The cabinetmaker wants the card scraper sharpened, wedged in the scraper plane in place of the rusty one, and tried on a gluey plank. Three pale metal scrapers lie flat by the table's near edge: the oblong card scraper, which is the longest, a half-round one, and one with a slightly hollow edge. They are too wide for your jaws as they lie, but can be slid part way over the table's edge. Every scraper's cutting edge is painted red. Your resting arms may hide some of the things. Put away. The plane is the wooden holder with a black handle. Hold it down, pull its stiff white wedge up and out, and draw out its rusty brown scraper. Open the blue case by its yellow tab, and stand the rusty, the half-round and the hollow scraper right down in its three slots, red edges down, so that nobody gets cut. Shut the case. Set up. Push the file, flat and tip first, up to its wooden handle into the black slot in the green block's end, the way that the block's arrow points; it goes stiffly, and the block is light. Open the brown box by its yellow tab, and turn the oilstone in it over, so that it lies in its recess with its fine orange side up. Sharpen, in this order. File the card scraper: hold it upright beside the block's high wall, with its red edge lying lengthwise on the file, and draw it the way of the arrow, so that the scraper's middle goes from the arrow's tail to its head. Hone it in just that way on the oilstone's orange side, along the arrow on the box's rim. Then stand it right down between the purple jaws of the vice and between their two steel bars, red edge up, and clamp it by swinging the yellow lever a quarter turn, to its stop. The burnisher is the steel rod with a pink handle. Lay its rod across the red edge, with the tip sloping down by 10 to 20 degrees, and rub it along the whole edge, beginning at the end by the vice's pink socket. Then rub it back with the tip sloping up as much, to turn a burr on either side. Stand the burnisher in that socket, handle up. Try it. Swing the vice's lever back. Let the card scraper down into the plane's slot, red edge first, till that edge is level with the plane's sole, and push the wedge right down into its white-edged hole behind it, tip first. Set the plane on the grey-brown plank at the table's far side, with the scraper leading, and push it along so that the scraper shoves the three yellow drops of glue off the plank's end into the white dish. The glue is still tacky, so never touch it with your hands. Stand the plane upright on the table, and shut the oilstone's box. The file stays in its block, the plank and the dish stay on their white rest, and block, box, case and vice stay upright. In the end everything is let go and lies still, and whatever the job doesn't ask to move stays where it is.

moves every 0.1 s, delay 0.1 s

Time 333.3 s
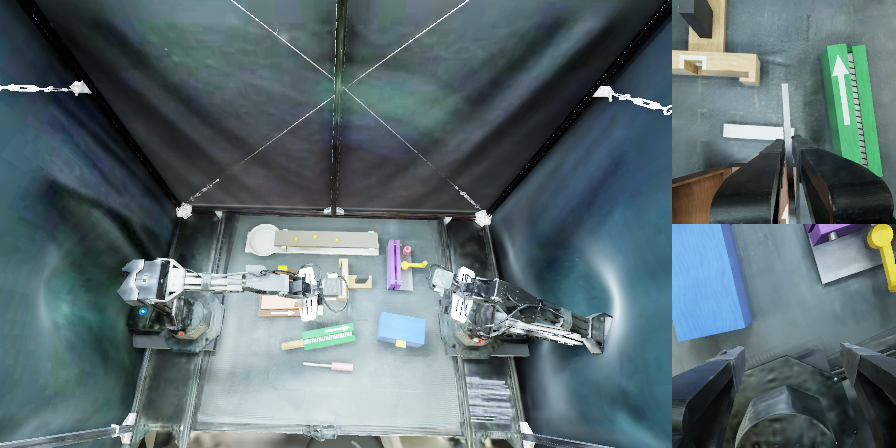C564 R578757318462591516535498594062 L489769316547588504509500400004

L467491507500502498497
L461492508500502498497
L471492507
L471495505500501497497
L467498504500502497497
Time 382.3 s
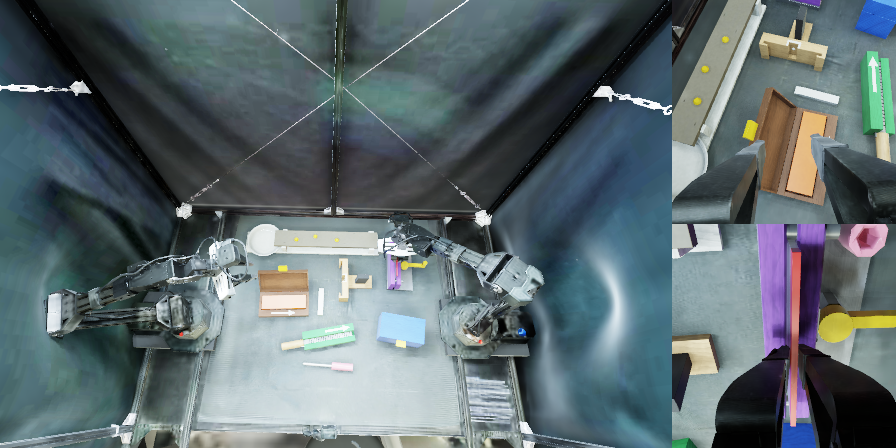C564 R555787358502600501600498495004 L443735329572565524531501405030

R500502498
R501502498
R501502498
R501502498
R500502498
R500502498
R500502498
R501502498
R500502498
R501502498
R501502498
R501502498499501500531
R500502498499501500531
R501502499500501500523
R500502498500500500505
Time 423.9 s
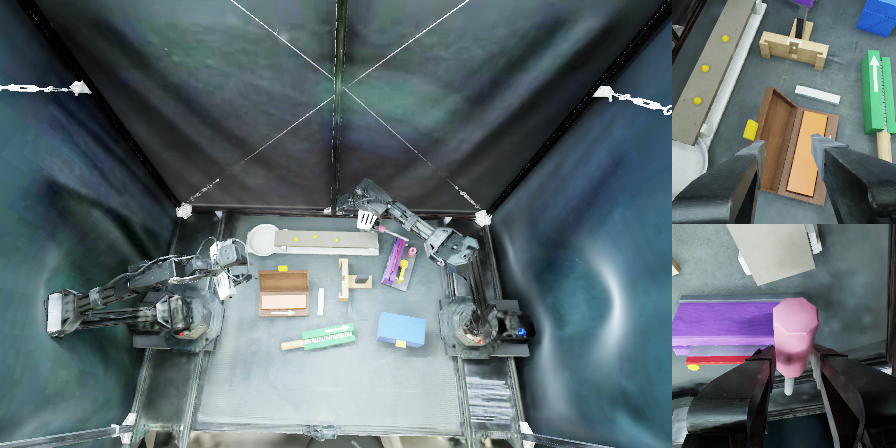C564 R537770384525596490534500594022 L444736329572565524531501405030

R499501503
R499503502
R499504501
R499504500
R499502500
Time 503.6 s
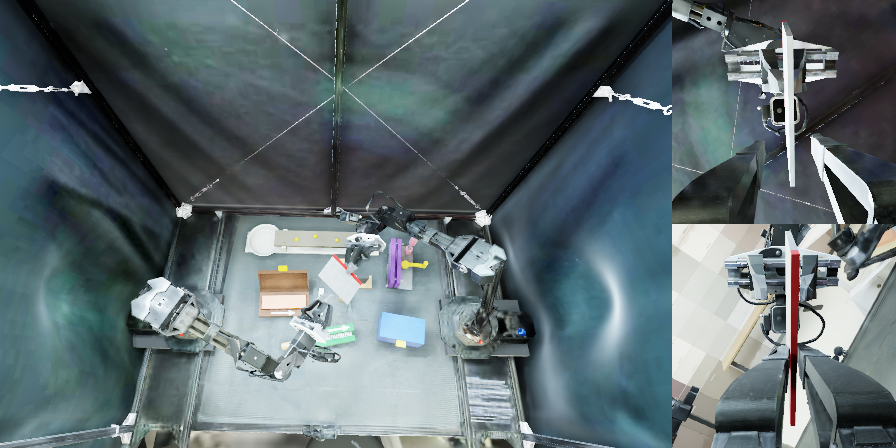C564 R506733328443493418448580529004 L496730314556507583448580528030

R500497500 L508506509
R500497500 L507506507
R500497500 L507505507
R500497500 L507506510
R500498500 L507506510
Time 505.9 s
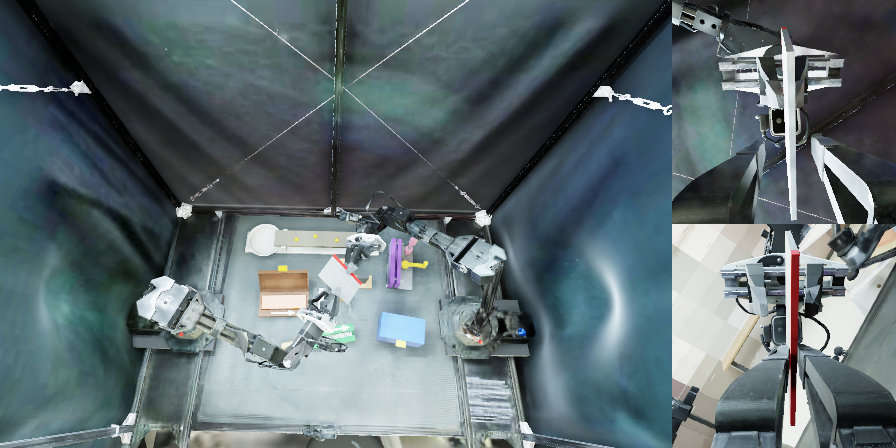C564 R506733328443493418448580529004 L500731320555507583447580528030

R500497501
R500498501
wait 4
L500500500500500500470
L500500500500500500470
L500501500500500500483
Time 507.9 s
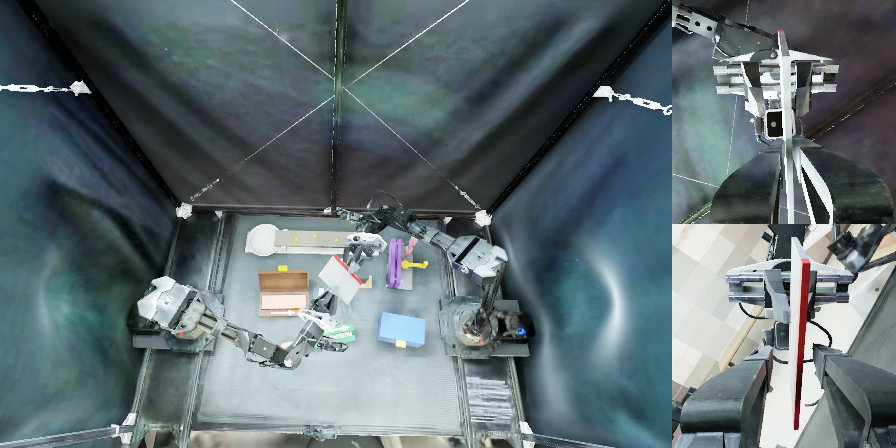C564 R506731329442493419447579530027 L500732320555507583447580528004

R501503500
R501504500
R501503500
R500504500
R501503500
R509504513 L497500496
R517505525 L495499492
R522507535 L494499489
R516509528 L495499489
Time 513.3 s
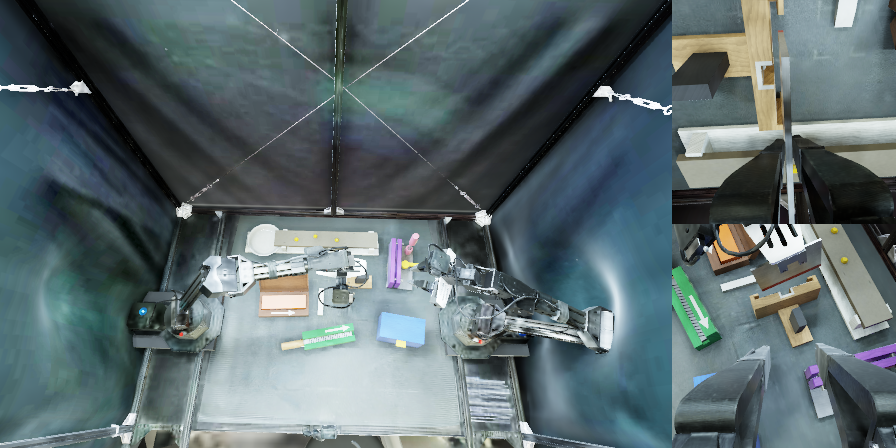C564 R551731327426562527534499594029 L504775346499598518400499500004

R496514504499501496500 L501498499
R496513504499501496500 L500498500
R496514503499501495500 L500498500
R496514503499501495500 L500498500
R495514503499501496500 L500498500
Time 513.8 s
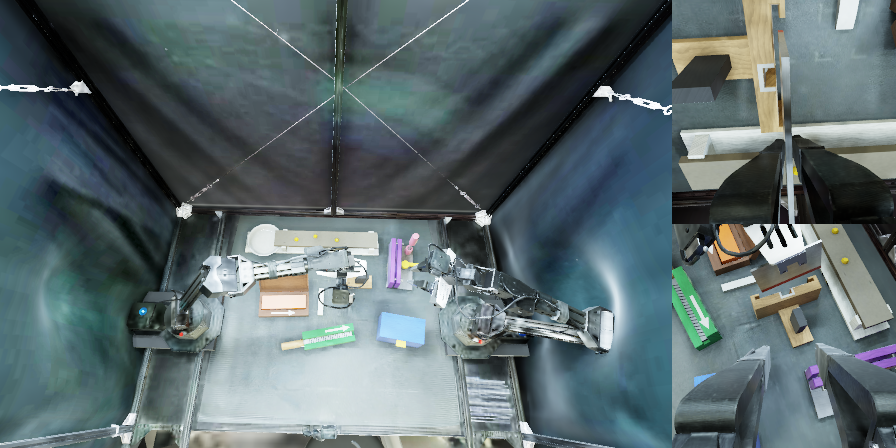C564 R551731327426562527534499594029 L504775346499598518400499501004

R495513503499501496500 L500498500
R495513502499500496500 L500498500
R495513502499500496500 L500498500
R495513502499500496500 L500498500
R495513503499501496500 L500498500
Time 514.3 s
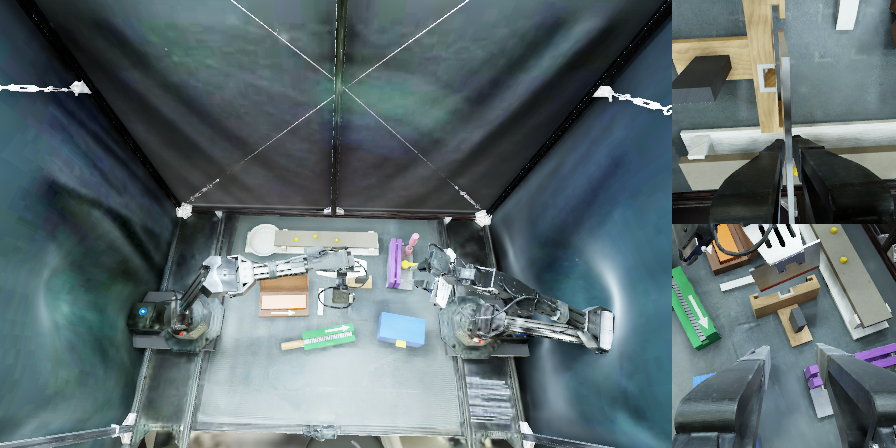C564 R551731327427562528534499594029 L504775346499598518400499501004

R495513503499501496500 L500498500
R495513503499500496500 L500502500
R495513502499500496500 L500505500
R495513503499501496500 L501508500
R495513503499501496500 L501509500
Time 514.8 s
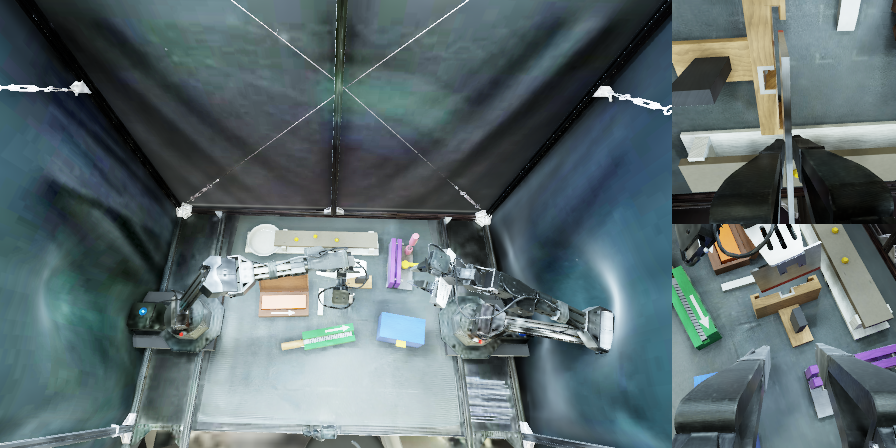C564 R551731327426562527534499594029 L504777346499598518400499501004

R495513503499501496500 L501510500
R495513503499501496500 L500512500
R495513502499500496500 L502510500
R495513502499500496500 L504507499
R495513502499500496500 L503504496
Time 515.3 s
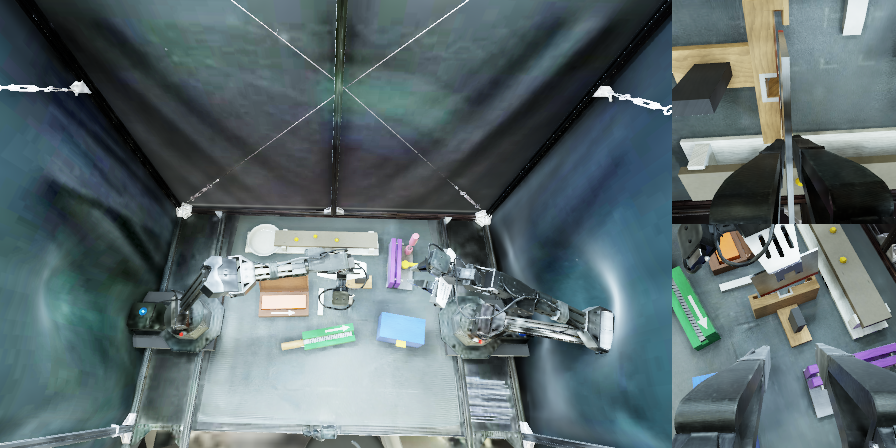C564 R551731327427562528534499594029 L505780346500598517400499502004

R495513503499501496500 L503501492
R495513503499501496500 L503499489
R495513503499500496500 L503499486
R495513502499500496500 L502501490495500500497
R495513503499500496500 L501503496492500500497
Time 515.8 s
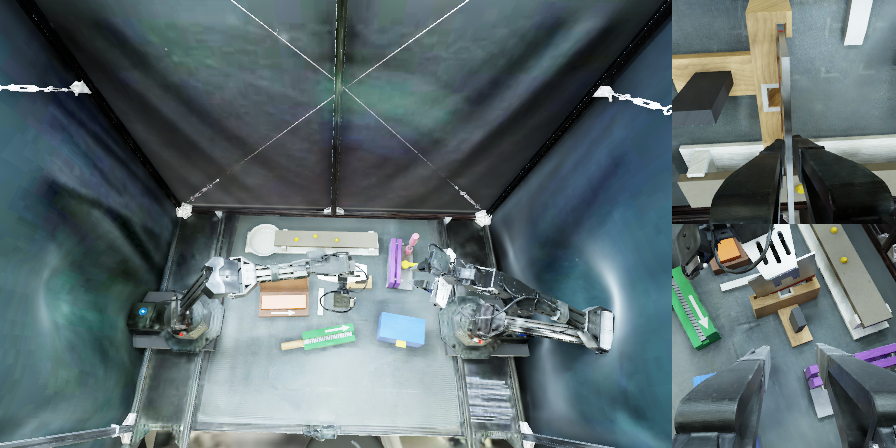C564 R551731327426562528534499594029 L505781343499599517400499501004

R495513503499501496500 L501503503490500500497
R495513503499501496500 L501502504493500499497
R495513504499501496500 L501503503494500499497
R495513503499501496500 L502502502495500499497
R495513503499501496500 L502503503494500500497
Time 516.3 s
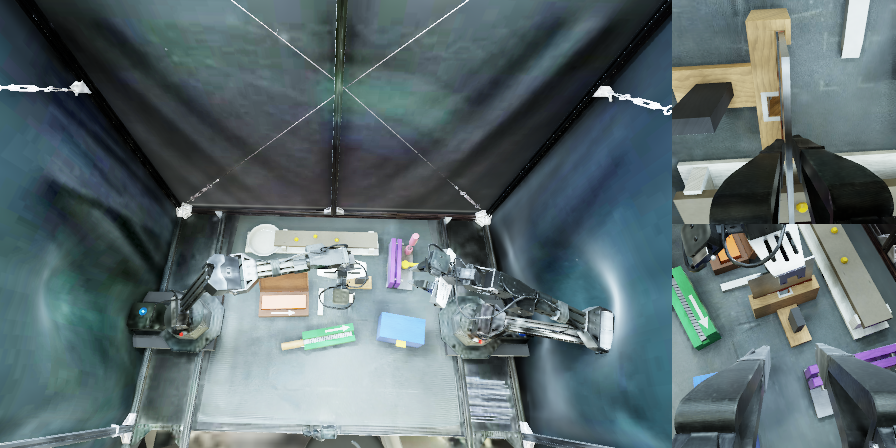C564 R551731327426562528534499594029 L505783344499600506400499501004

R495513503499501496500 L502504503494500500497
R495513502499500496500 L502502502496500499497
R495513502499500496500 L502500501
R495513503499500496500 L502499500
R495513503499501496500 L502499500
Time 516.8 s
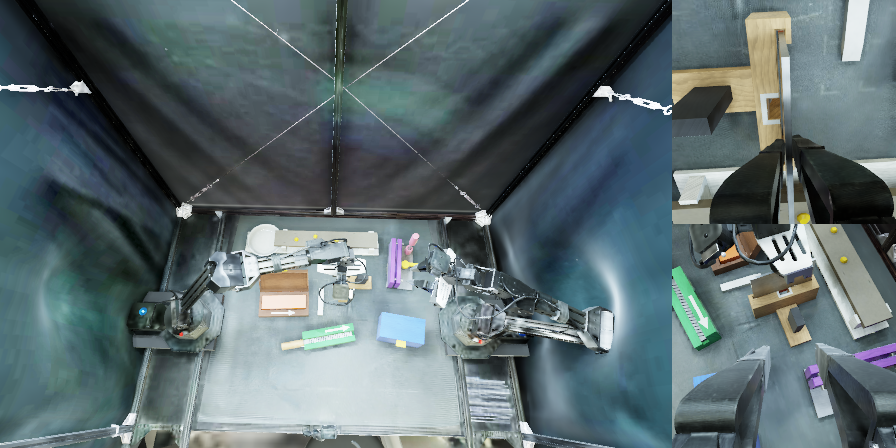C564 R551731327426562528534499594029 L505784345499600500400499502004

R495513503499501496500 L502499500
R495513503499501496500 L502499500
R495513503499500496500 L502499500
R495513503499500496500 L502499500
R495513503499501496500 L502499500
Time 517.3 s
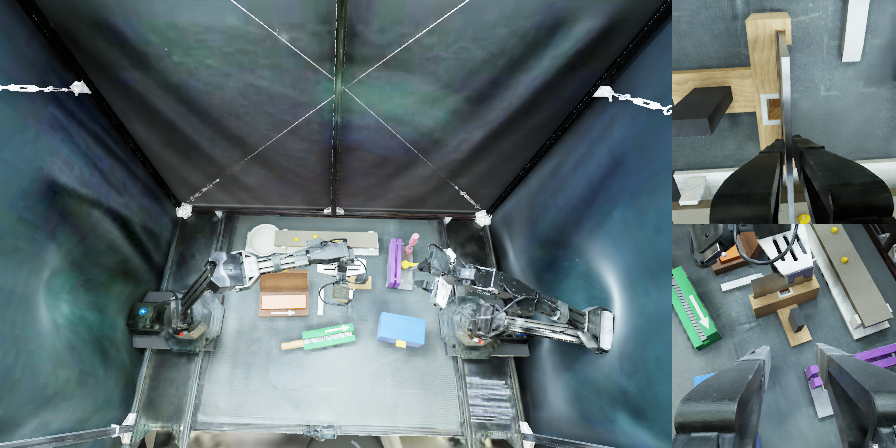C564 R551731327426562527534499594029 L505784345499600500400499502004

R495513504499501496500
R495513503499501496500
R495513504499501496500
R495513504499501496500
R495513503499501496500
R495513503499501496500 L500507500
R495513503499501496500 L500513501
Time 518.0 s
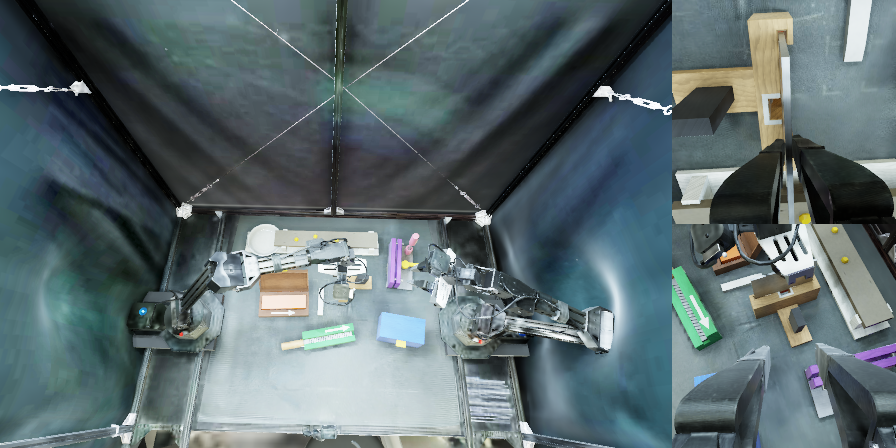C564 R551731327426562528534499594029 L505784345500600500400500502004

R495513503499500496500 L499513500
R495513502499500496500 L497515499
R495513503499501496500 L496515500
R495513503499501496500 L496517499
R495513503499501496500 L496512499
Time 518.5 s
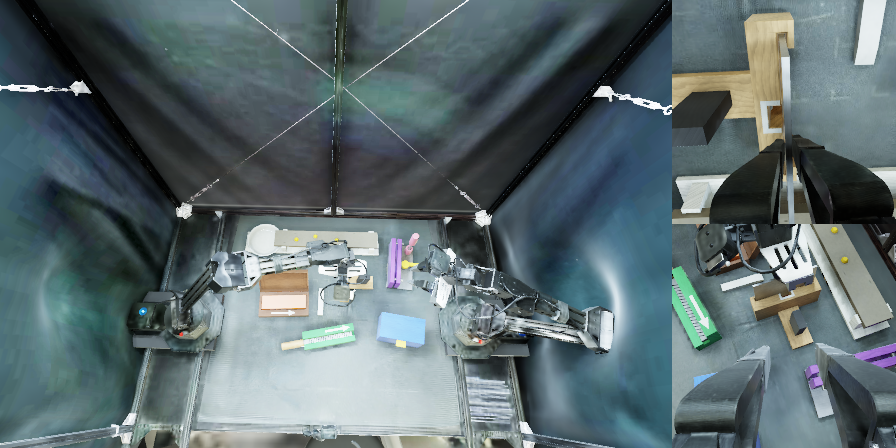C564 R551731327426562528534499594029 L506788345501600500400501502004

R495513503499500496500 L496511500
R495513502499500496500 L496511499
R495513503499501496500 L495513499
R495513503499501496500 L496512499
R495513503499501496500 L495512499
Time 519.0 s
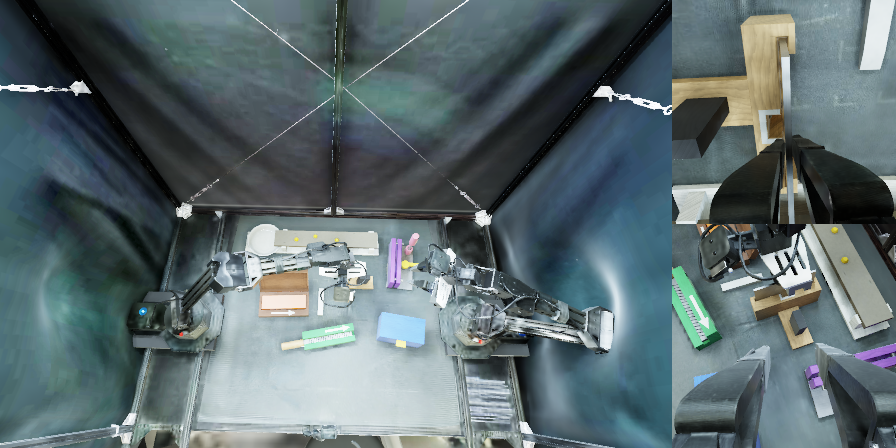C564 R551731327426562528534499594029 L506792345501600500400501502004

R495513503499500496500 L495509500
R495513503499500496500 L496506499
R495513503499501496500 L496505499
R495513504499501496500 L496504499
R495513503499501496500 L496504500
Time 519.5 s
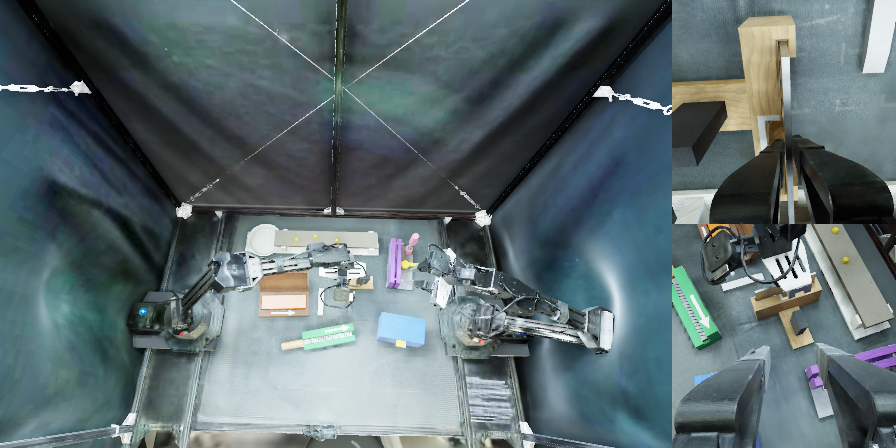C564 R551731327426562527534499594029 L506793345501600500400501502004

R495513503499501496500 L496504499
R495513503499501496500 L497503499
R495513503499501496500 L497503499
R495513503499500496500 L496503500
R495513502499500496500 L497503499
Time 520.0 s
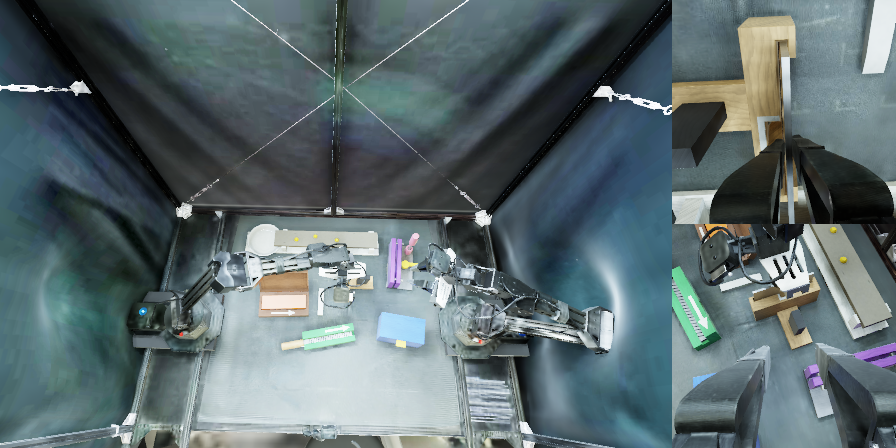C564 R551731327427562528534499594029 L506793345501600500400501502004

R495513503499500496500 L497502499
R495513503499501496500 L497502499
R495513503499501496500 L497502499
R495513503499501496500 L496502500
R495513503499501496500 L497502500
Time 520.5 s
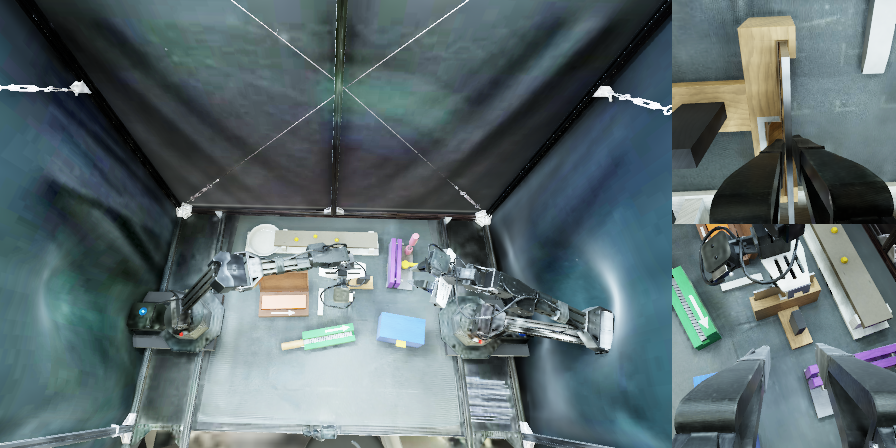C564 R551731327426562528534499594029 L506794345501600500400501502004

R495513503499501496500 L497502500
R495513503499500496500 L498501500
R495513502499500496500 L498501500
R495513502499501496500 L497501501
R495513503499501496500 L498501500
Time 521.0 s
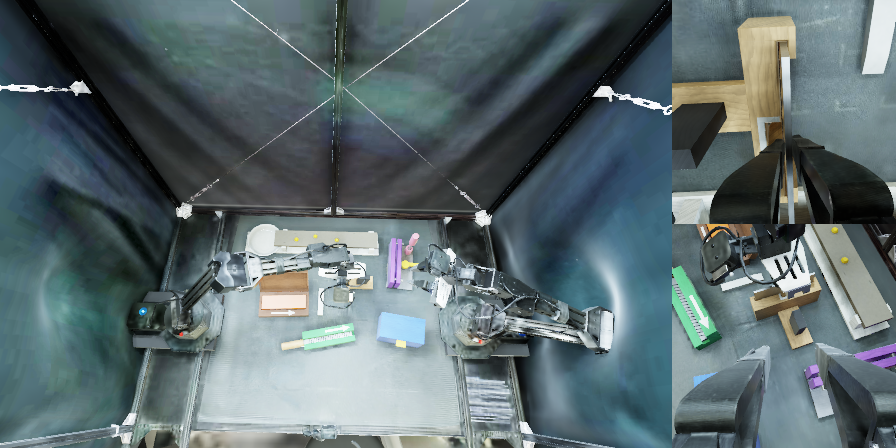C564 R551731327426562528534499594029 L506794345501600500400501502004

R495513503499500496500 L497502500
R495513502499500496500 L497502500
R495513503499501496500 L498501500
R495513503499501496500 L498501500
R495513503499501496500 L497502500
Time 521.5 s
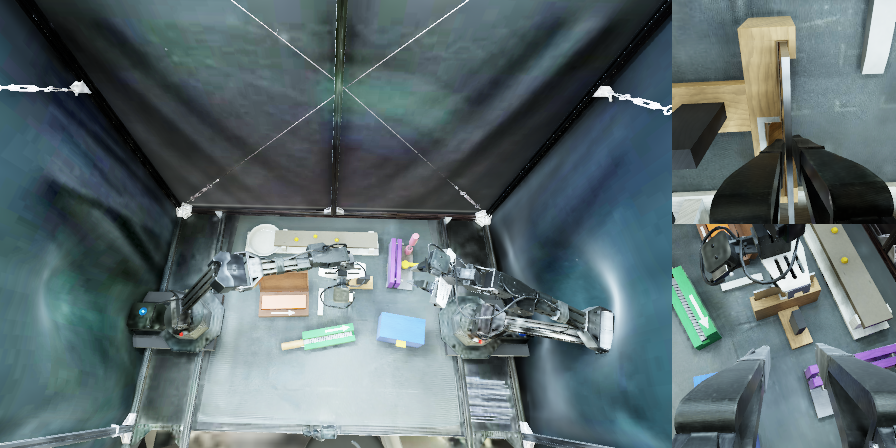C564 R551731327426562528534499594029 L506794345501600500400501502004

R495513503499501496500 L497502500
R495513503499500496500 L498501500
R495513502499500496500 L498501500
R495513503499501496500 L497502500
R495513503499501496500 L497502500
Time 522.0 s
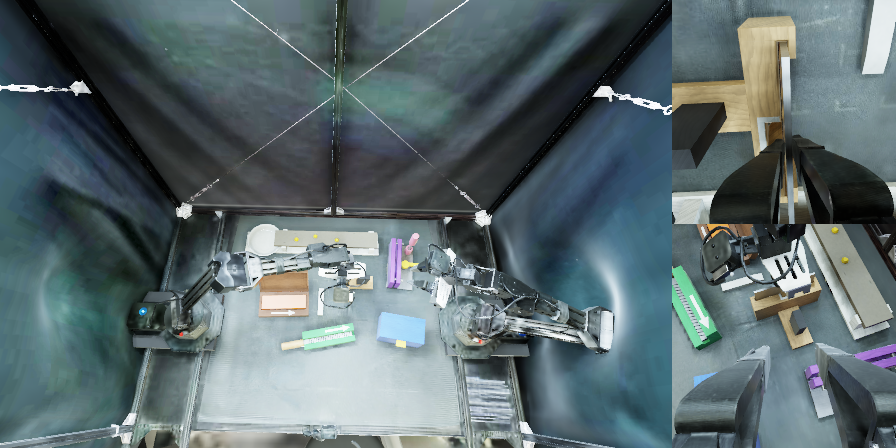C564 R551731327426562527534499594029 L506794345501600500400501502004

R495513503499501496500 L497503500
R495513503499500496500 L498501500
R495513503499500496500 L498501500
R495513503499501496500 L497502500
R495513504499501496500 L497502500
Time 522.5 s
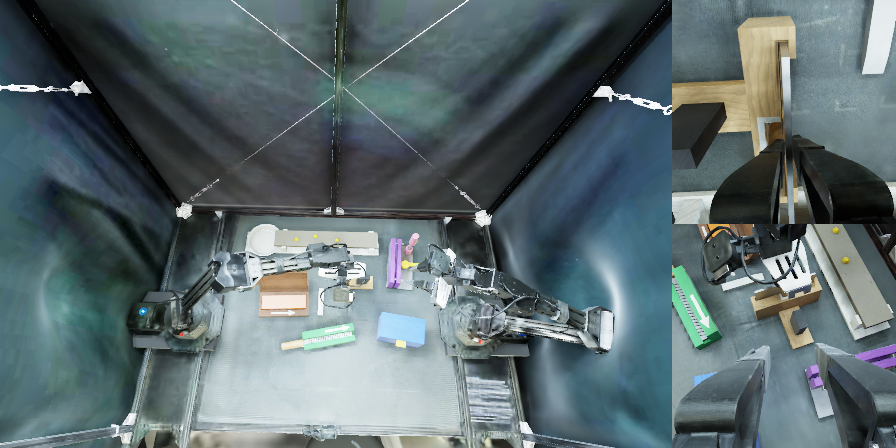C564 R551731327426562527534499594029 L506794345501600500400501502004

R495513503499501496500 L498501500
R495513503499501496500 L498501500
R495513503499501496500 L498501500
R495513503499501496500 L498502500
R495513502499500496500 L498502500
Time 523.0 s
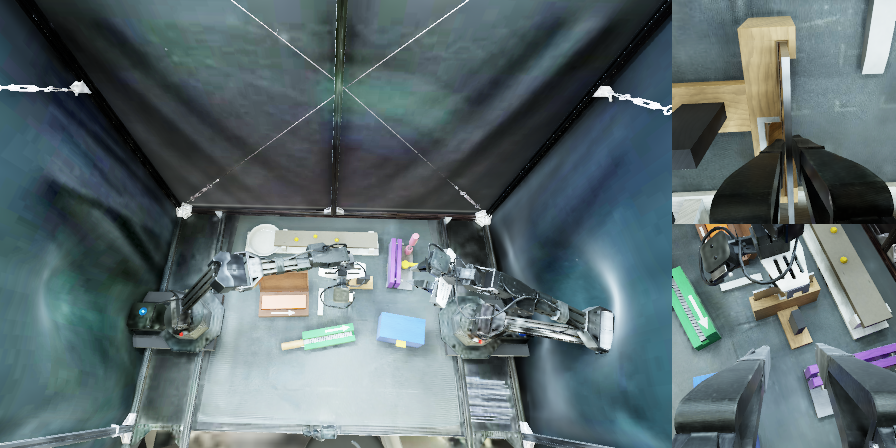C564 R551731327427562528534499594029 L506794345501600500400501502004

R495513502499500496500 L498501500
R495513502499500496500 L498501500
R495513503499500496500 L498501500
R495513503499501496500 L498502500
R495513503499501496500 L498501500
R495513503499501496500
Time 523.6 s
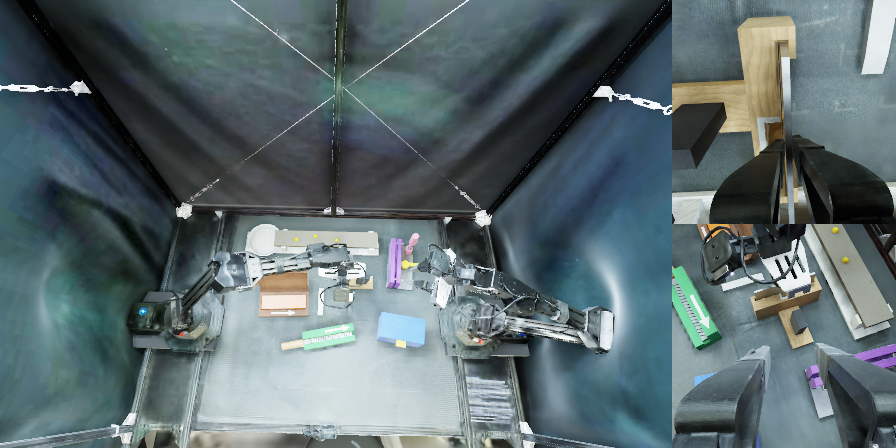C564 R551731327426562527534499594029 L506794345501600500400501502004

R495513503499500496500
R495513503499500496500
R495513503499501496500
R495513504499501496500
R495513503499501496500
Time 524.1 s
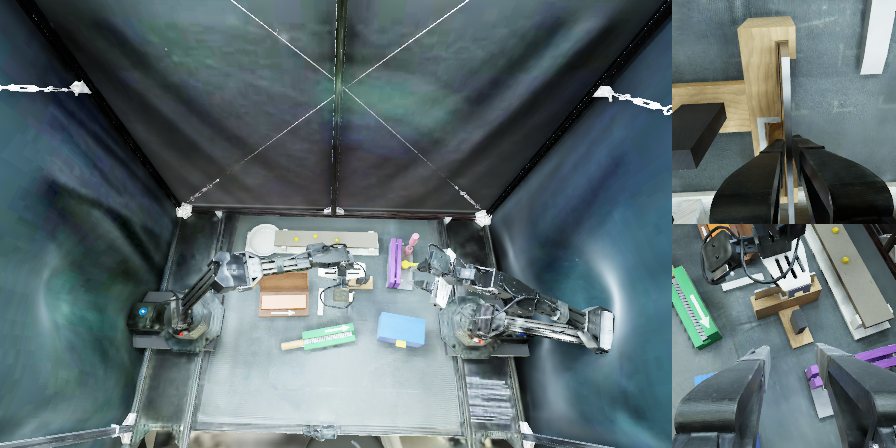C564 R551731327426562527534499594029 L506794345500600500400500502004

R495513504499501496500
R495513504499501496500
R495513503499501496500 L500501500500500501533
R495513503499501496500 L500501500500500501533
R495513503499501496500 L502499500500500500524
R495513503499500496500 L504498500500500498506
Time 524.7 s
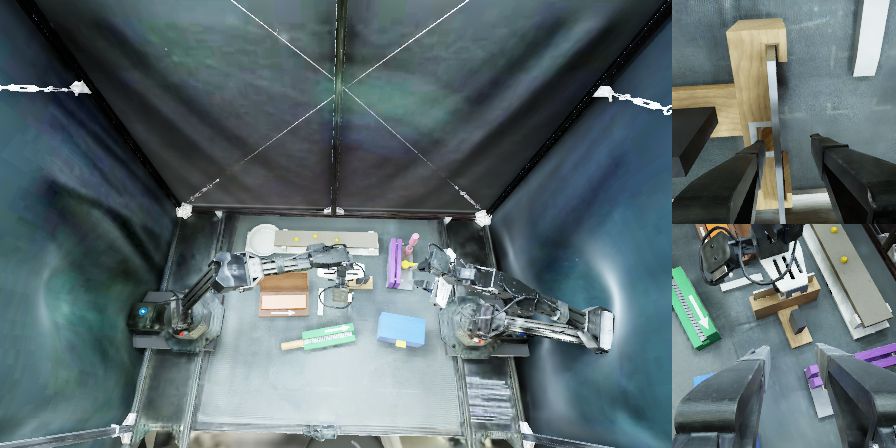C564 R551731327427562528534499594029 L504795345498600500400498502032

R495513502499500496500 L505497500
R495513503499501496500 L505497500
R495513503499501496500 L506495500
R495513503499501496500 L505496500
R495513503499500496500 L505496500
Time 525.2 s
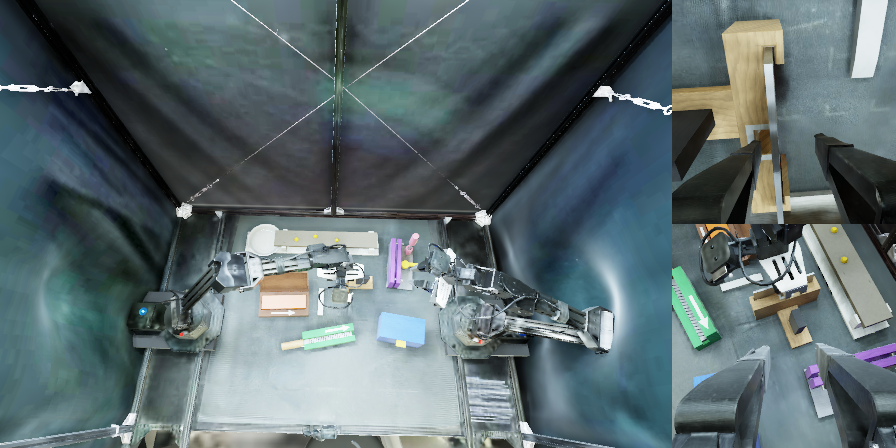C564 R551731327427562528534499594029 L504795344498600500400498502035

R495513503499500496500 L503473497501500498500
R495513503499500496500 L501449494502499499500
R495513504499501496500 L497445483505499498500
R495513503499501496500 L493454472508500497500
R495513504499501496500 L489467463510501498500
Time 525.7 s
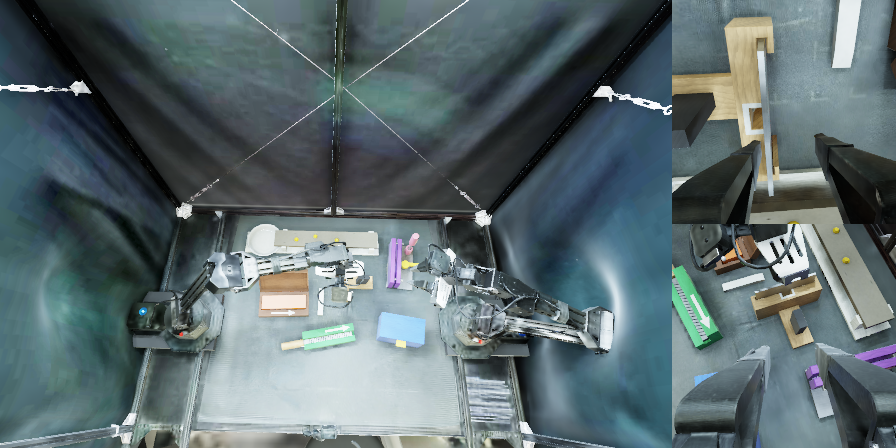C564 R551731327426562527534499594029 L502785342496600502400496500035

R495513504499501496500 L492478472507501499500
R495513504499501496500 L489486474507501498500
R495513503499501496500 L483494474508501498500
R495513503499501496500 L480495468510501497500
R495513504499501496500 L486495472508502498500
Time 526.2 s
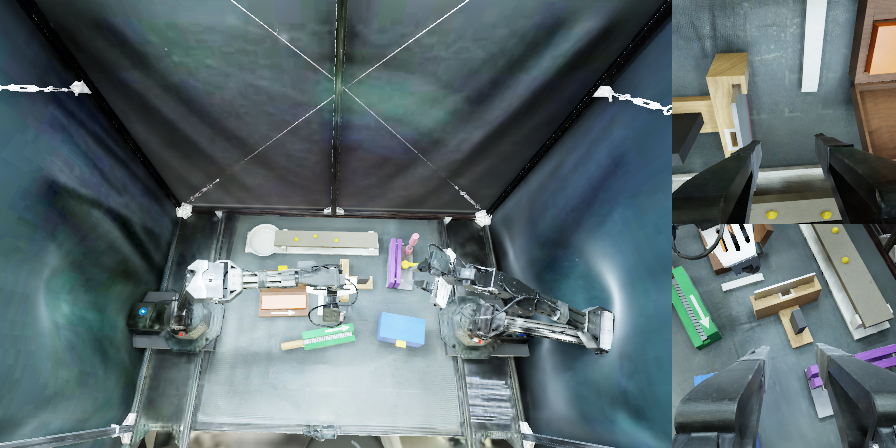C564 R551731327426562527534499594029 L495780330496599514400496499035

R495513503499501496500 L490507478506503498500
R495513503499501496500 L490519484506502498500
R495513503499501496500 L490525483506501497500
R495513502499500496500 L494517485504502497500
R495513502499500496500 L497515489503502497500
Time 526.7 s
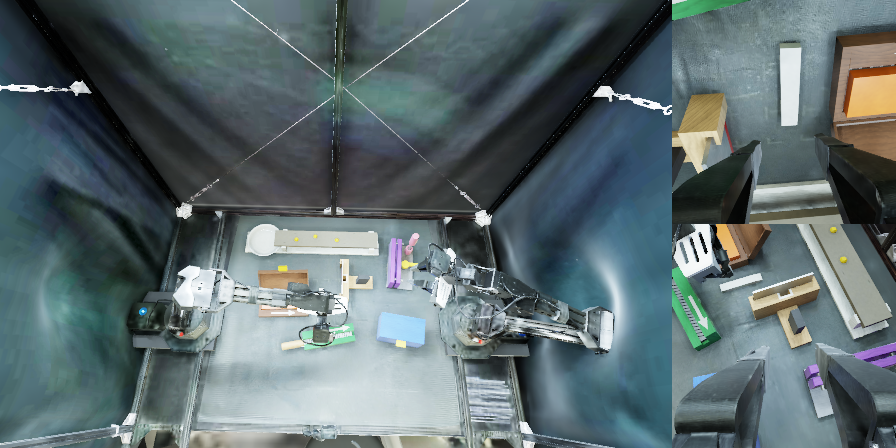C564 R551731327427562528535499594029 L489788321496597523400496501035

R495513502499500496500 L498515494
R495513503499500496500 L499514495
R495513503499501496500 L499514495
R495513503499501496500 L499513495
R495513503499501496500 L498513495
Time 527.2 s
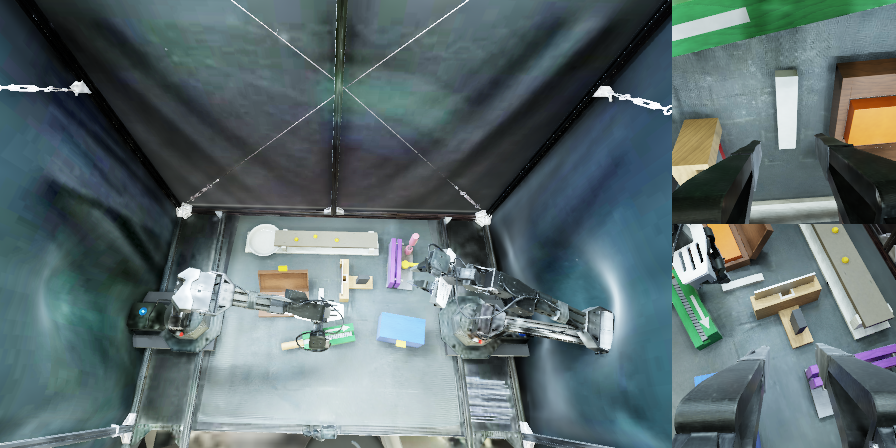C564 R551731327426562527534499594029 L487794319499597525400499501035

R495513503499500496500 L499512496
R495513502499500496500 L499511496501501500500
R495513503499501496500 L499512496
R495513503499501496500 L499511496
R495513503499501496500 L499509496
